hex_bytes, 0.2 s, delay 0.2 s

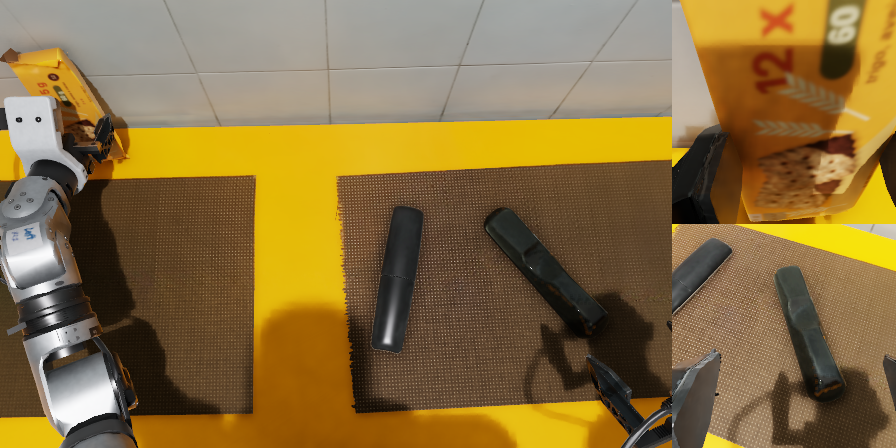R 280 526 17, -29 60 74, 93 0 36, 80. L -315 622 294, -3 48 88, 100 0 3, 58. Camera 701, 0 97 25, 100 0 0

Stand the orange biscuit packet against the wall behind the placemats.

800800800800800800000800800800822804812555
